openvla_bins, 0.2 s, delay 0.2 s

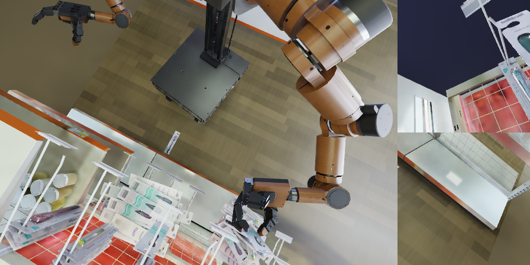R -716 -521 996, -32 75 58, 87 48 -14, 150, tips -94 -46 167, -185 -207 114, -161 -231 111, -37 -90 44, -19 -109 35. L 179 324 605, -22 79 -57, -85 -44 -28, 45, tips -92 75 148, -110 132 148, -75 137 149, -37 91 42, -19 109 35. Base. Head 24 29. Camera 1605, 0 -18 -98

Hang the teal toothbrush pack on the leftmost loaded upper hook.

128 128 128 128 128 128 255 128 128 128 128 128 128 128 128 128 128 128 128 128 128 128 132 129 122 130 128 128 74 128 128 128 128 128 128 128 128 128 128 128 128 128 128 128 128 128 128 128 128
